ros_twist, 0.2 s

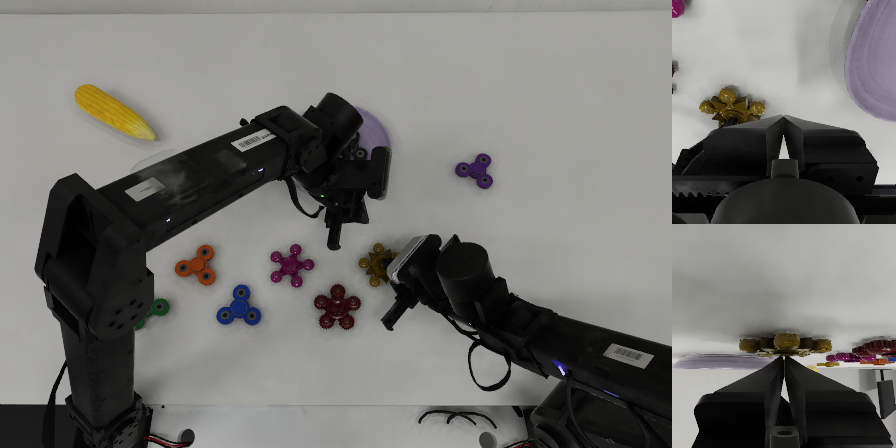R 235 -79 22, 54 60 -60, -74 67 0, 0. L 304 -41 47, -9 -48 -87, 99 -14 -2, 0. Camera 4 -6 700, 41 1 -91, 0 -100 -1

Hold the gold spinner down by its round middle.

right_twist: {linear: {x: 0.000, y: 0.000, z: 0.000}, angular: {x: 0.00, y: 0.00, z: 0.00}}
right_gripper: {position: 0.000}
left_twist: {linear: {x: 0.000, y: 0.000, z: 0.000}, angular: {x: 0.00, y: 0.00, z: 0.00}}
left_gripper: {position: 0.000}
